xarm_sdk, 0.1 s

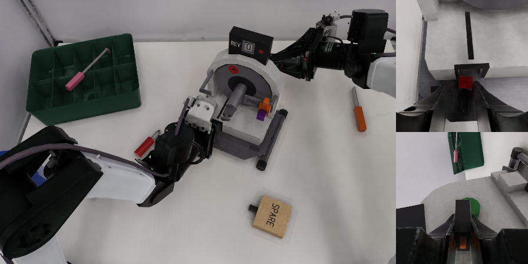R 490 -123 180, 40 88 -26, -10 -24 -97, 16. L 374 28 64, 85 -42 -31, -44 -90 0, 29. Camera -3 6 703, 50 7 -86, 4 -100 -5
right.set_servo_cartesian([489.6, -123.1, 179.7, -105.1, -0.2, -24.3])
right.set_gripper_position(160)
left.set_servo_cartesian([374.3, 28.0, 63.8, 179.4, -71.9, -25.6])
left.set_gripper_position(287)

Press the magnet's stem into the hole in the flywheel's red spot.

right.set_servo_cartesian([489.6, -123.1, 179.8, -105.2, -0.2, -24.3])
right.set_gripper_position(38)
left.set_servo_cartesian([374.0, 24.5, 62.8, 178.9, -71.9, -26.8])
left.set_gripper_position(277)
